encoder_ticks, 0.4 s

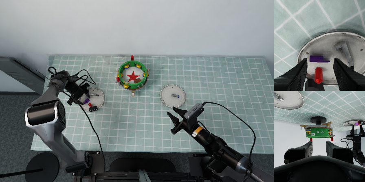R joints 39 57 -12 2 -18 -2, 223 -109 169, 69 59 -40, -65 76 0, 29. L joints 15 114 -70 -12 59 -31, 323 355 28, -12 -17 -98, 80 -60 1, 45. Camera 36 50 851, 39 1 -92, 2 -100 0
2495,2701,1912,2071,1846,2025,29,2213,3346,1253,1909,2725,1692,45

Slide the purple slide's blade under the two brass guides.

2495,2701,1912,2071,1846,2025,30,2209,3361,1265,1906,2706,1697,46
